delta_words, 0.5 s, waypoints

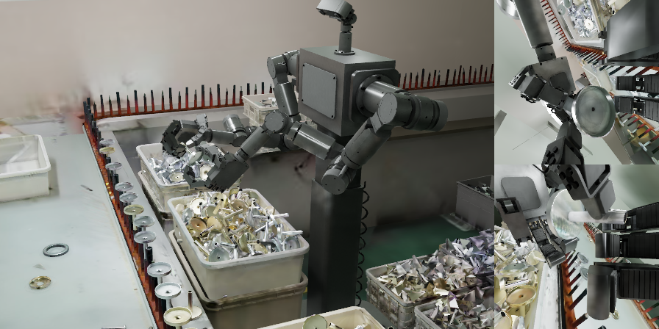R -200 610 1808, 21 36 -91, 98 -11 18, 0, tips -62 -89 111, -61 -97 121, -32 -96 100, -6 -90 64. L -162 636 1788, -68 -45 58, -38 89 24, 65, tips -58 75 134, -69 145 128, -48 172 130, -11 105 32. Camera 986, 0 34 94, 100 0 0

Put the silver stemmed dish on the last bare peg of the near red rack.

R right 1 up 2 near 1 tipaway 0t500500500i500500500r500500500 L right 4 up 1 away 4 tipnear 1 ccw 2 tipright 3 open 3t500500500i499503501m500499500r500500500
